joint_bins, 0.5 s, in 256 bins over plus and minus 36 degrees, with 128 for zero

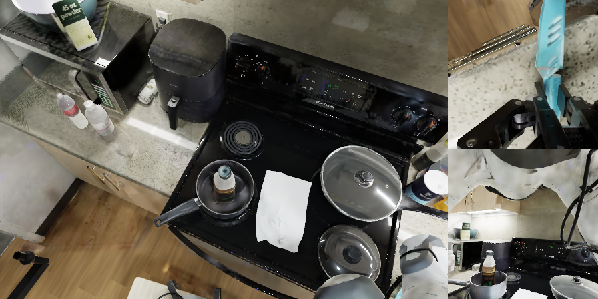R joints -59 38 1 -101 0 138 -23, 345 -561 13, -1 1 -100, 56 83 0, 19. Camera 148 8 1036, 45 12 -89, 26 -97 0

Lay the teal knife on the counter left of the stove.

128 109 128 126 128 111 128 0
